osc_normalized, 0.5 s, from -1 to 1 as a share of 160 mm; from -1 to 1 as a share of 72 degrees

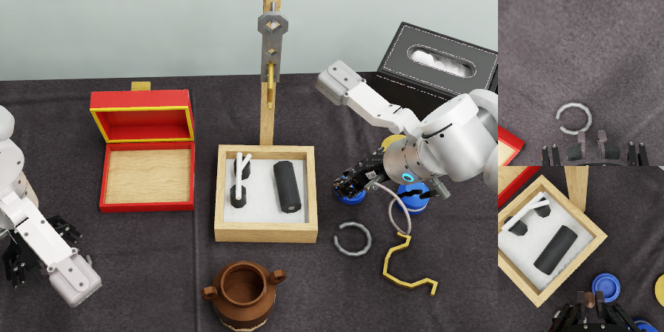R 577 -124 76, 35 35 -87, 71 -71 0, 14. L 454 290 51, -2 -2 -100, -71 71 0, 17. Camera 89 13 838, 56 0 -83, 1 -100 0

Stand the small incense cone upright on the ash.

[-0.517, 0.568, 0.273, 0.000, 0.004, -0.010, 0.76, 0.000, 0.000, 0.000, 0.000, 0.000, 0.000, 0.52]
